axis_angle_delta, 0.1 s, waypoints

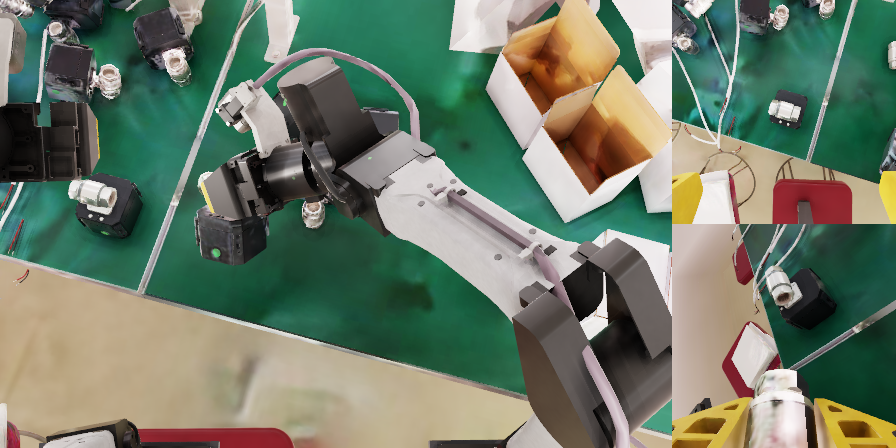R 302 116 169, 9 83 -56, 63 -48 -61, 29. L 280 273 320, 47 4 -88, 4 -100 -3, 91. Camera -11 4 864, 36 -2 -93, -1 -100 2

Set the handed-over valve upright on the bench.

right position: 1.2 5.5 -3.1; rotation: 0.05 -0.96 0.28 33.7; gripper: 1.3
left position: 0.3 -0.2 0.3; rotation: -0.70 -0.21 -0.68 3.0; gripper: 9.2
